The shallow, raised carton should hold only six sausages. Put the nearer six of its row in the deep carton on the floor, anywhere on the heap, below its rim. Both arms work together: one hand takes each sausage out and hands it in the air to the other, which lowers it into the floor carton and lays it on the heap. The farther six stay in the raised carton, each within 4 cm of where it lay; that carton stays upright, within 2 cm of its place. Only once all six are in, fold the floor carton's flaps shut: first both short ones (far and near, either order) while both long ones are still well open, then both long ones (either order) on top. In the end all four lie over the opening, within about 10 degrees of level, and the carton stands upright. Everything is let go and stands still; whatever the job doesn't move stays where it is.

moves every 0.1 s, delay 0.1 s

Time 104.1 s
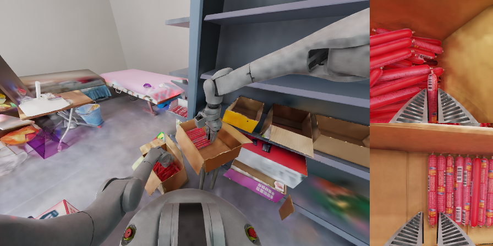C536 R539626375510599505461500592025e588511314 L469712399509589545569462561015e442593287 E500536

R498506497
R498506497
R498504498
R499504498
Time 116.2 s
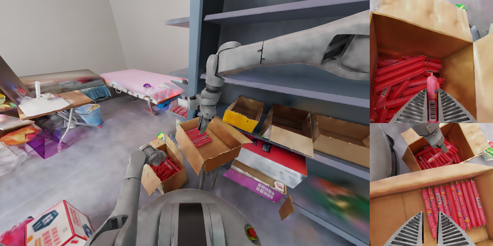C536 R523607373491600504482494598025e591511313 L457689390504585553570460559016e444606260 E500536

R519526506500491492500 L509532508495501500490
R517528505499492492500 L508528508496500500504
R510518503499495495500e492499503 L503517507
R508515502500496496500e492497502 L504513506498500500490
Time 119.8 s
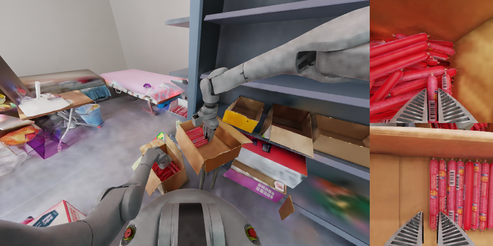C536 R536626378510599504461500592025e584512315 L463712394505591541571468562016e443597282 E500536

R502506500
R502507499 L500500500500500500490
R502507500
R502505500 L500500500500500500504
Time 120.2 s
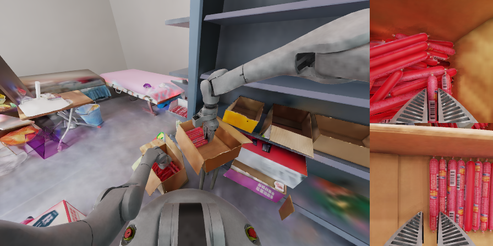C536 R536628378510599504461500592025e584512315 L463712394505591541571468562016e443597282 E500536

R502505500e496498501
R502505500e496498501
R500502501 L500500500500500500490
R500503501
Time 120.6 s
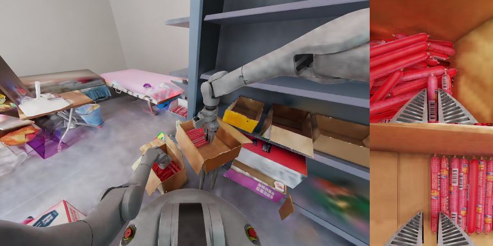C536 R537630378510599504461500592025e584512316 L463712394505591541571468562016e443597282 E500536

R501504500 L500500500500500500504
R501505499
R501504499
R501505499 L500499500500500500490
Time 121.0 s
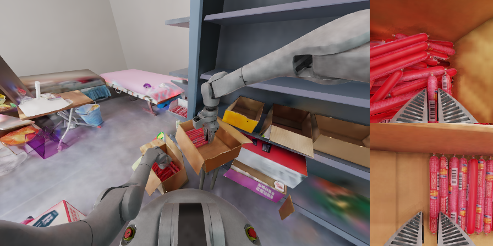C536 R537630378510599504461500592025e584512316 L463712394505591541571468562016e443597282 E500536

R500500500
L500500500500500500504
hold
hold
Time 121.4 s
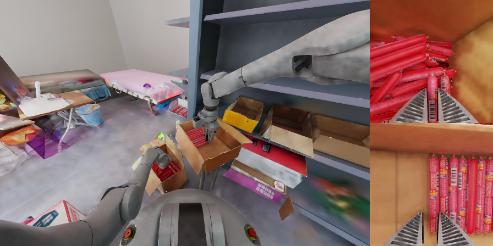C536 R537630379510599504461500592025e583512316 L463712395505591542571468562016e443597282 E500536

hold
L500501499500500500490
R501501497 L500500499500500500514
R503501494 L500498498500500500515
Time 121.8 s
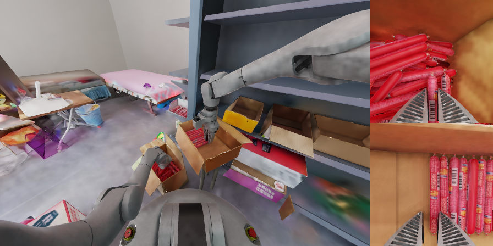C536 R537630378510599504461500592025e584512316 L463712394505591542571468562016e443597281 E500536

R505501492 L498483496503500500513
R507500491 L497471492506499499500
R506500493 L499479490504500499500
R502500499 L498480487504500499500
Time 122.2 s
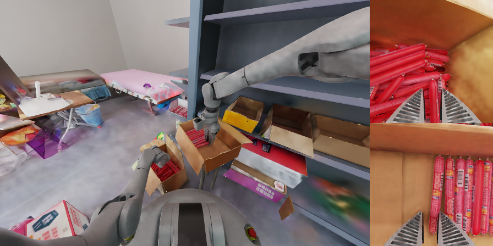C536 R538630375510599504460500592025e585511315 L461703393504588547571464561029e443602271 E500536

R499501504 L497471489506500499500
R499501504 L498478490504500500500
R500505501 L498478489504500500500
R501509500 L497470491506499499500
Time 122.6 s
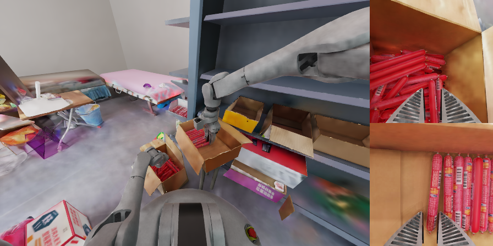C536 R539631377510599504461500592025e585512315 L459692391504585553571460559029e444606260 E500536

R501508500 L498477491505499499500
R501505500 L498477491505500499500
R501503501 L497470491506500500500
R501502501 L496476493505500500500
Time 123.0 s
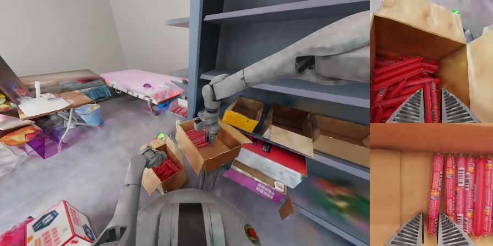C536 R538632376510599504461500592025e585513315 L457680388503580560570455556029e444608251 E500536

R502502501 L497477494506500499500
R502502501 L496470495508499499500
R501501501 L495476495507499500500
R501501501500500500484 L495474497508499499505
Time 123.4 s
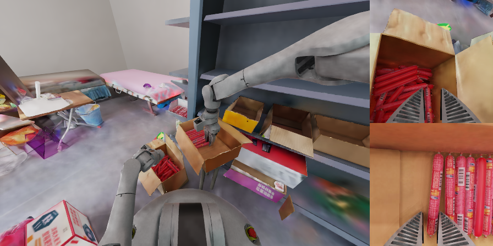C536 R539632376510599504461500592025e585513315 L455671386503574567569450552029e444609243 E500536

R501501501500500500484 L493468500510499499505
R501501500500500500493 L494474500508499500500
R502501500500500499495 L493474500509499500500
R502501500500500499495 L492468502512499500500
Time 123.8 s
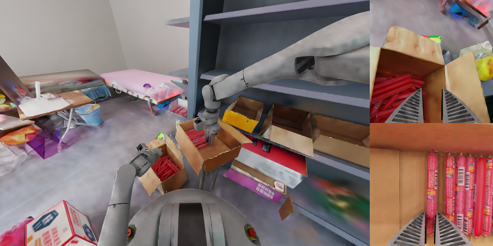C536 R539632377510599504460500592015e585513315 L453659387503565576568443546032e443609235 E500536

R502501500500500500494 L492477500509499500500
R504489501500500500504 L492476500509498500500
R507478502 L490467503512498500500
R505462502500505504500 L489461504514498500506e492496480
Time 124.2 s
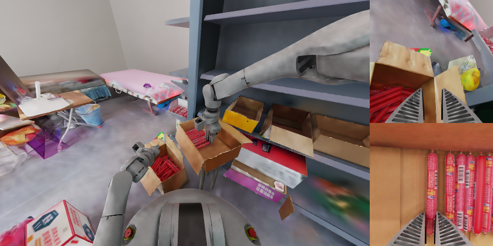C536 R540629377510599504460500592015e587510314 L449647388502553585567437538032e441608228 E500536

R503452502500509508500 L489462503514498500506
R500446503501511511500 L489462503514498500506
R500445502501512511500 L489462502514499500500
R500447501500511510500 L489462503514499500500
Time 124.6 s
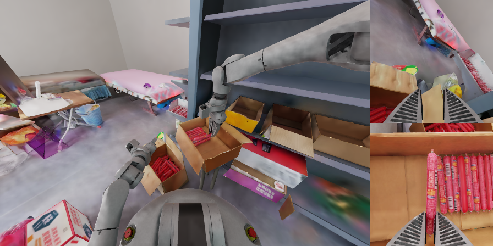C536 R541611377498600503473496596015e594504309 L446631389500535594566430526039e440607222 E500536

R499450501500511509500 L488462503514498500500
R499469502501507506500 L492477501509498500500
R500486502501503502500 L496492500503499500500
R498497499
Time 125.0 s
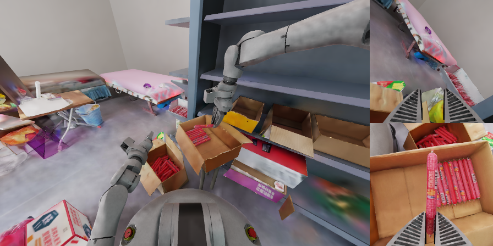C536 R541599378491599504483494598015e598500305 L442621390498524597566427519039e439606219 E500536

R497498499
R497498499
R497498499
R498498499
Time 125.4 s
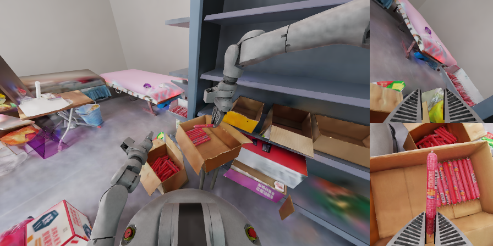C536 R541599378491599504483494598015e598499305 L442621390498524597566427519039e439606219 E500536

hold
hold
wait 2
R485500502500503503500 L500497500
R470500505500506506500 L500494500
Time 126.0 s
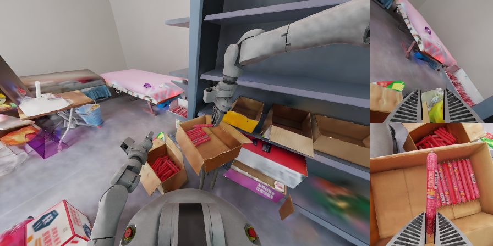C536 R538598377489599504484494599015e597500306 L442621390498523597566427519039e439606219 E500536

R465502507500508507500 L500493501
R481503505500505504500 L501496501
R481503505500505504500 L501496501
R471501507500507506500 L500495500
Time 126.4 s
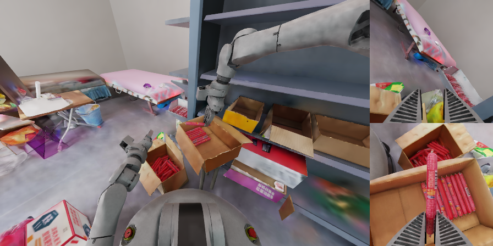C536 R527597379481598506493493600015e594501308 L442618390498523597566427519039e439606219 E500536

R465502507500508507500 L500494501
R480503505500505504500 L500497500
R481504505500505504500 L501496500
R471502507500507506500 L500495500
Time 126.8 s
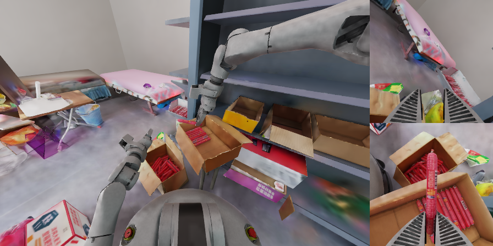C536 R516597381475597507501493600015e591504311 L442616390498523597566427519039e439606219 E500536

R465503507500508507500 L500494501
R480504505500505504500e494515507 L500496501
R481507505500505503500e493518507 L501496501
R475510507500507505500 L500495501
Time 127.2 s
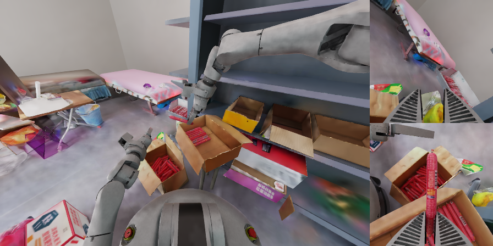C536 R503597383467594511511492599015e587509314 L442614391498523597566427519039e439606220 E500536

R468512507499508507500 L500494501
R481509505499505504500 L500496500
R482512505500504503500 L501496500
R474514508501506504500 L500495500
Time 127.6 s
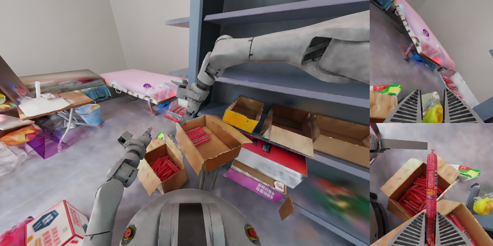C536 R493600386462591513519494598015e582514316 L442612391498523597566427519039e439607221 E500536

R468518508500506505500 L500493501
R482514504499504503500 L500496501
R482516505499504503500e490521504 L501496501
R476518509500505504500 L501495500
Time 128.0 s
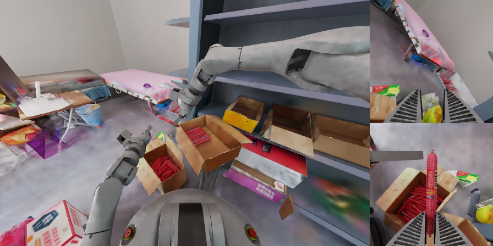C536 R484603388457589516525495597015e578520318 L442610391498523597566427519039e439607221 E500536

R473527508500505504500 L500493501500500501500
R484518503499503503500 L500496501
R481516504500503504500 L500496500
R474517509500505505500 L500496500
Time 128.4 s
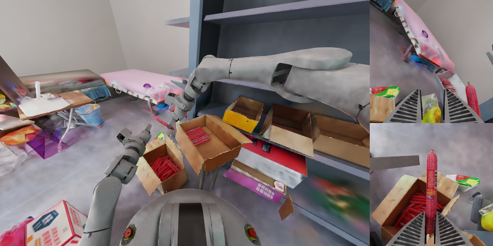C536 R474610391454587519531496595015e572529320 L442608391498523597566427519039e439607222 E500536

R469523508500505505500 L500494501
R480516505500503503500 L501496501
R480516504500503503500e485521499 L501500505
R474518509500505505500 L501503510
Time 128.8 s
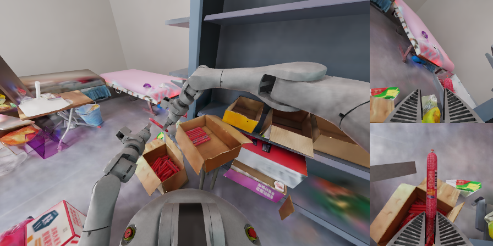C536 R464616393450584522537498593015e566536320 L441606392498523597566427519039e439607224 E500536

R472527507499506504500 L501505513
R482518504500504503500 L501503509
R492507501 L500504517
R499502502 L500507528
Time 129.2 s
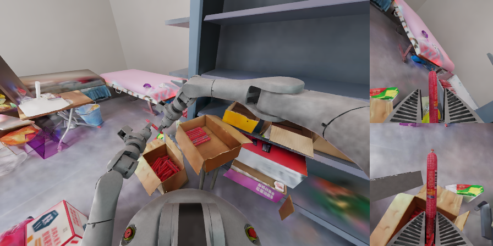C536 R457622395448582524541500591015e561542319 L441607396498523597566427519039e439608228 E500536

R500500502 L500505527501500500491
R501500502 L499501519501500500491
R501500502 L499500511500500500474
L499500507500500501480
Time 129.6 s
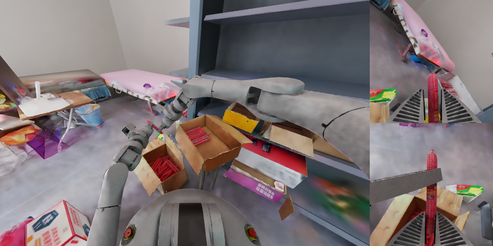C536 R457622395448582524542500591015e561542319 L442609405498523597566427518017e438608235 E500536

L499502503500500501493
R500501499499499500490 L499502501500500501494
R500500498499499500515 L499502500500499500494
R500499498500500500516 L499502500500499500494
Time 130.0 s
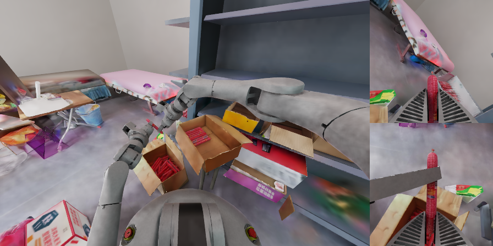C536 R457622396447582524542501591016e562542319 L442609406498523597566427518016e438608236 E500536

R509487494500500499514 L499514490498500500490
R518475493 L501524480496500501490
R522470494 L501528476495500501490
R527474494501498498500 L502530481492500500490
